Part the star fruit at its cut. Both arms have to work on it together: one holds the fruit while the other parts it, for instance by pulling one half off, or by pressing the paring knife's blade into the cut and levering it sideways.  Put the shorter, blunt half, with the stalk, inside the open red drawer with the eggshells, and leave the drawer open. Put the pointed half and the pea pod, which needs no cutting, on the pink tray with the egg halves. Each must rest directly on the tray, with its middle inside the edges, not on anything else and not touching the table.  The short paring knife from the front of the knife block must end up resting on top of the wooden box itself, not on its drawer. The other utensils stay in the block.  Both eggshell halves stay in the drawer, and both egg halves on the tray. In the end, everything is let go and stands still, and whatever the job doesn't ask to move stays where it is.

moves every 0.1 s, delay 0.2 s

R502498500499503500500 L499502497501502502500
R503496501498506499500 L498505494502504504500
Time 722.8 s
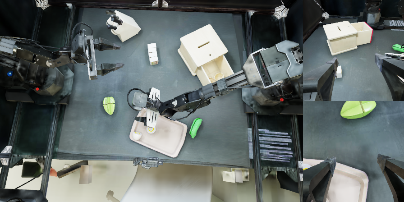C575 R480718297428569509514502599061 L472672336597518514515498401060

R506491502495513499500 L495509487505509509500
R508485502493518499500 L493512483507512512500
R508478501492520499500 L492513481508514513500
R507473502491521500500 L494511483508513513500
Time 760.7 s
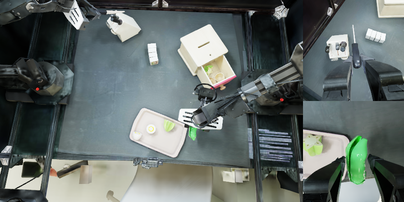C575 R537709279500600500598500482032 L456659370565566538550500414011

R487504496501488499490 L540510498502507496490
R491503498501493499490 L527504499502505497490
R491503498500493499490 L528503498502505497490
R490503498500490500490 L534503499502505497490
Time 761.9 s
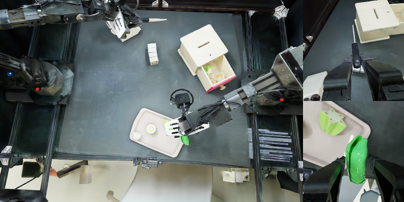C575 R527710274500600501598500520032 L491668368577557528535498406011

R487502497500489500490 L540502498503505493490
R490502499500493500490 L527498497503504495490
R490502499501493500490 L527499497503503495490
R488502498501490500490 L533499497503503493490
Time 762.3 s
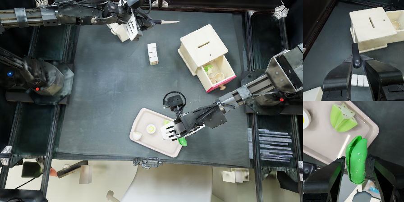C575 R523710272500600500595500531032 L502671368581553525531498405011

R486501498500488500490 L540500497503504492490
R490501499500493500490 L527496497502503494490
R490501499500493500490 L527497498503503494490
R487501498500490500490 L532499499504503492490
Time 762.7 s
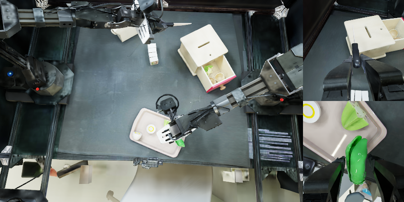C575 R520711271500600500591500542032 L513673367585548524528498404011

R486501497500488500490 L537500497504503492490
R485502497500488500490 L537502497504503492490
R483502496500487500490 L537505498504502492490
R485503498500489500490 L530504499503501492490
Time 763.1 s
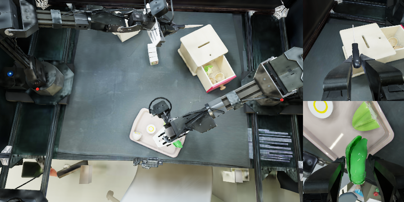C575 R516711269500600500584499555032 L525677367588542522525499403011

R485510498500489500490 L527507499502500492490
R484518498500488501490 L526513501502501493490
R488515499500492501490 L518507500502501495490
R492519500500497501490 L516510502502501496490
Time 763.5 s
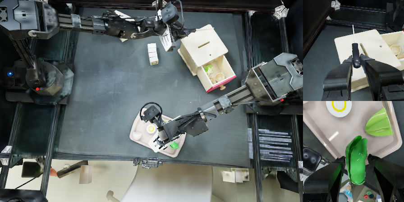C575 R512715267501600500574499567032 L536685367591536523525499403011

R494525502 L517514503502500495490
R496520502 L512508501502500496490
R499517504 L509504500502500496490
R501516505 L508503499502501496490
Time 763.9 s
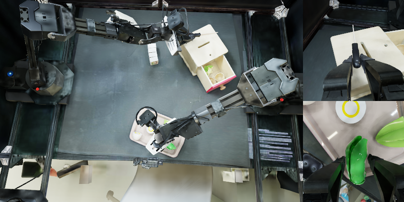C575 R509721266500600500572500569032 L541694368591534523525499403011

R502515505 L506501499502501496490
R501511505 L503496499502501497490
R501507505 L502489499501500497490
R501505505 L501488499
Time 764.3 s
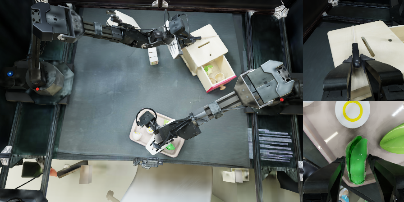C575 R509725266500600500572500569032 L543699368592532523524500403011

R501503505501499500514 L500488498501500498525
R501503505501499499509 L500488498501501498525
R502503505501500499507 L500487498502501498519
R502503504 L500488498
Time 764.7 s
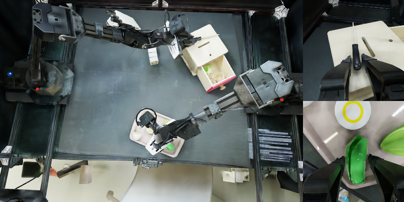C575 R509726266500600500572500570041 L543699368592532523524499403032

R501503504 L500487499
R501502504 L500487499
R501502504 L500487499
R501495504 L498481497
R501488504 L495475498
R503471503 L488462495502500497507
R503455500 L481450492502501495507
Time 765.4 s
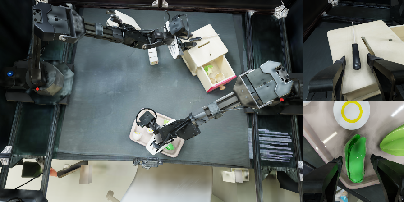C575 R510726266502600501572498570041 L543699368592533523524499403035

R508446496499500503515 L475446491502501494516
R515446492499500503515 L472448490502501494513
R516456491499500503513 L476456492502500494512
R515467492499499502506 L480467493502500495507
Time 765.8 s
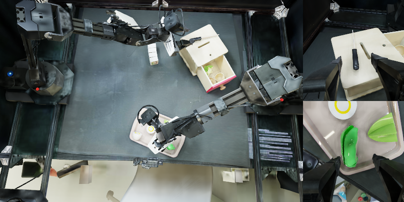C575 R513712267502600501572498569054 L536687367593530523524500403053

R510482496 L487477494502500496500
R504490499 L493481495502501497500
R503494500 L496485496
R502494499 L496485496
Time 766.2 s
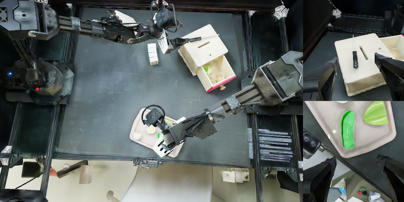C575 R516705265501600501572499570059 L532682366593527523525499403059

R502494499 L496485497
R502494499 L496485497
R502494499 L496486497
R502494499 L496486497
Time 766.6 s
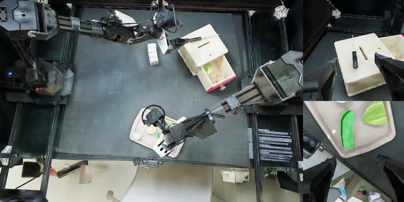C575 R516706265501600501572498570059 L532682366593527523524500403059

R502494499 L496486497
R502494499 L497489497
R502494499 L498494498
R502494499 L499495498
R502494499 L499496499
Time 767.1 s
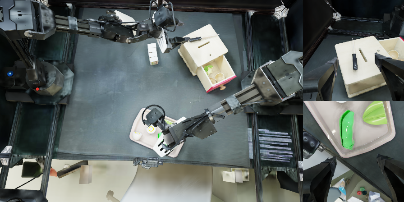C575 R516706265501600501572498570059 L531679365594526523524500403059

R502494499 L498496499
R502494499 L498496499
R502494499 L499497498
R502494499 L499497499
R502494499 L499497499
R502496499 L499497499
R502497499 L499497499
R501497499 L499496498
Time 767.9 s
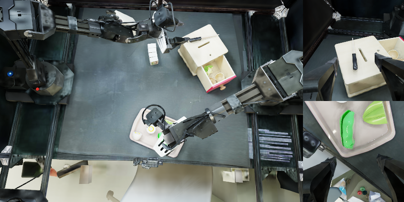C575 R516705265501600501572499570059 L531679365594526523524500403059

R501497499 L499498499
R501496499
R501496499
R501497499
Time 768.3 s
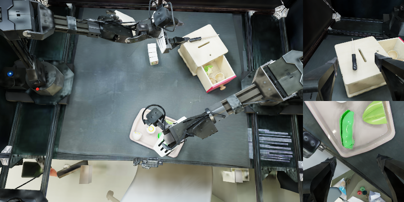C575 R516705265501600501572499570059 L531679365594525523524500403059

R501498499
R501498499
hold
hold
hold
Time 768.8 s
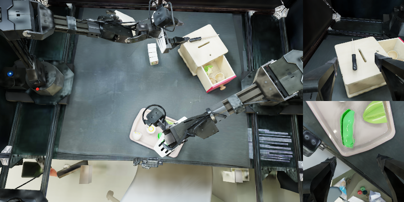C575 R516704264500600501572499570059 L531679365594525523524500403059

hold
hold
hold
hold
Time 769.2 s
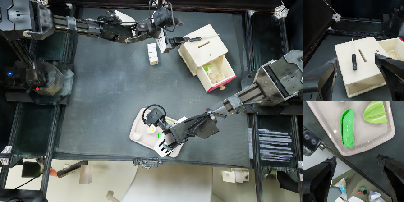C575 R516704264500600501572499570059 L531679365594525523524500403059

hold
hold
hold
hold
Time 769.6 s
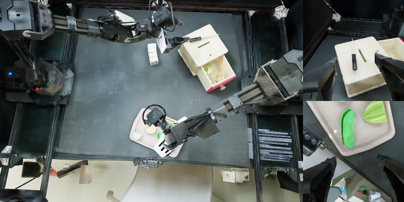C575 R516704264500600501572499570059 L531679365594525523524500403059

hold
hold
hold
hold
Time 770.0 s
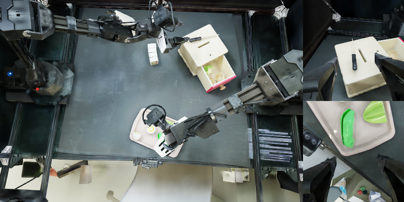C575 R516704264500600501572499570059 L531679365594525523524500403059

done
